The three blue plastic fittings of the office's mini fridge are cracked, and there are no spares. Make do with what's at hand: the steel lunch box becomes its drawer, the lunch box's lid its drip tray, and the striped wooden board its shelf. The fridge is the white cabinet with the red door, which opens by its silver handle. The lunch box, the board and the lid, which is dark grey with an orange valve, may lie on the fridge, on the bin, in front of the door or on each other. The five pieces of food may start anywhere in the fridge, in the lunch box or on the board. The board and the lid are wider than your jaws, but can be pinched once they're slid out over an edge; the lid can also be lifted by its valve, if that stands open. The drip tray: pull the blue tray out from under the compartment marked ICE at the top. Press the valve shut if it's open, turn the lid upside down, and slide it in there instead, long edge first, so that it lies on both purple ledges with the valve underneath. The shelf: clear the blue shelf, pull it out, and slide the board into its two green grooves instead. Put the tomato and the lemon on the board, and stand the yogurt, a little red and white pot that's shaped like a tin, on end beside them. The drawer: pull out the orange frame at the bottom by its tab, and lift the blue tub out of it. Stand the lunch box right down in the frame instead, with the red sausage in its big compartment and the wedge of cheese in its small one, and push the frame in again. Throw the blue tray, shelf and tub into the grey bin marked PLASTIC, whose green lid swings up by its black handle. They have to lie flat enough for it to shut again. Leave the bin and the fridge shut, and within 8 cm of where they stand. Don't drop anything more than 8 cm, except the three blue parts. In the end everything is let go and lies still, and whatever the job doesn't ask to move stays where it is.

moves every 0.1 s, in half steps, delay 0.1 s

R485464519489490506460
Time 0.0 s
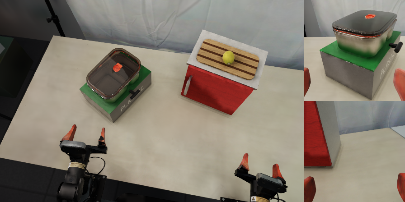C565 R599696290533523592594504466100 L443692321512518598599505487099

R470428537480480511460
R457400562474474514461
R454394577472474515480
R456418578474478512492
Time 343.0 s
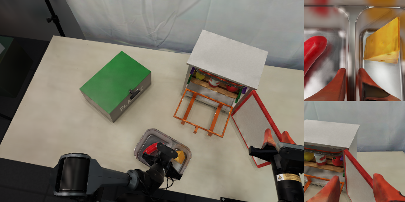C565 R593652303519530593598496481041 L520721301529584547587498450013

L586392567500490502490
L577414560498494502490
L569430551
L565440548496498501490
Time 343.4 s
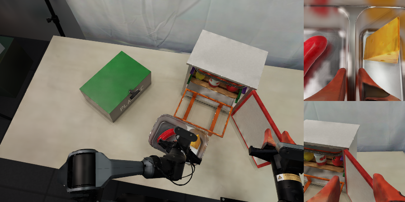C565 R593652303519530593598496481041 L533709311525584548589500454013

L546454533
L549460539
L556464545
L568464556
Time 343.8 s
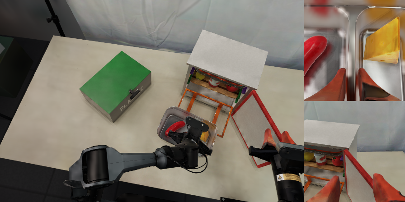C565 R593652303519530593598496481041 L541706317521586547590501456013

L554464542501502494490
L550468544501500492490
L553472552503500491490
L561474563503500491490
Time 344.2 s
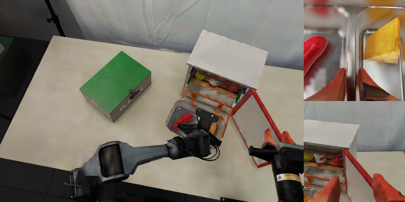C565 R593652303519530593598496481041 L550705325522586546590501457013

L547472549503500493490
L541474552503502493490
L542476560503502491490
L550478571502502489490
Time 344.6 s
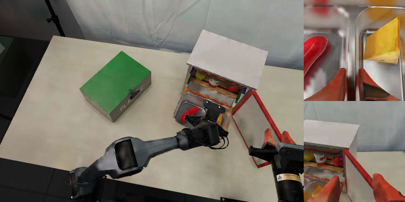C565 R593652303519530593598496481041 L557707334521586547590501457013

L540500560503502491490
L527518542503502491490
L520524525503502491490
L521514519504504489490
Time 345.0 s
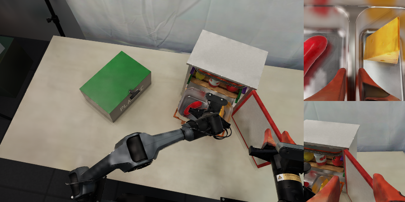C565 R593652303519530593598496481041 L561713342522586547591500458014

L518516511503504491490
L511522506
L509524503
L507528503
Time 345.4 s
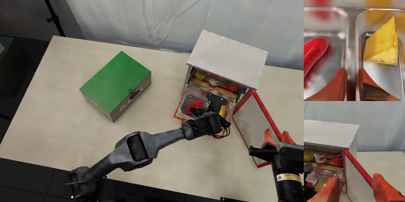C565 R593652303519530593598496481041 L562714343525584548590498456013

L506534501
L506540499
L504536497
L508506499
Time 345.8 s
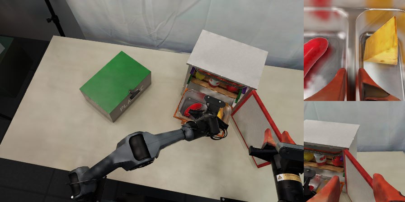C565 R593652303519530593598496481041 L562722344524585547590499457014

L506498499
L506496499
L504494499
L504492499
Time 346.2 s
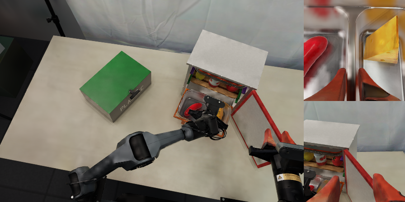C565 R593652303519530593598496481041 L562722344524584548590498457013

L504492499
L506492497
L504494497
L504494499
L504494499
L504494499
L502494500
L504494499
L504494499
L502494500
L502494500
L502496500
L502496500
L502496500
L502496500
L502496500
L502496500
L502496500
L502496500
L502496500
L502496500
L502496500
L500496502502500500517
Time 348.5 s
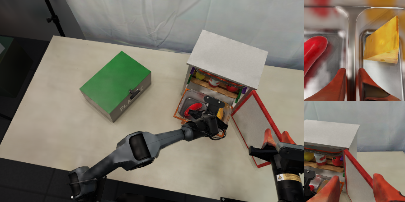C565 R593652303519530593598496481041 L563722344525584547590498457013

L500498500502500500517
L500498500500500500514
L496508501
L492516501
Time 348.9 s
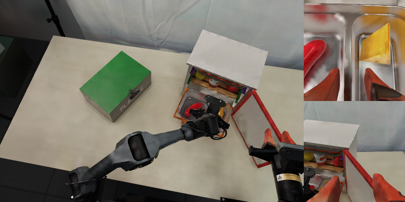C565 R593652303519530593598496481041 L564719344528583548590496456029

L492518501499498506500
L492518501499498506500
L480478477499498506500
L468432453
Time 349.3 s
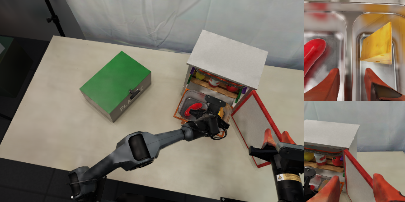C565 R593652303519530593598496481041 L563720343526584548590497456029

L471398434504508499500
L480380428509516492500
L489390431516526487500
L493406434520534485500
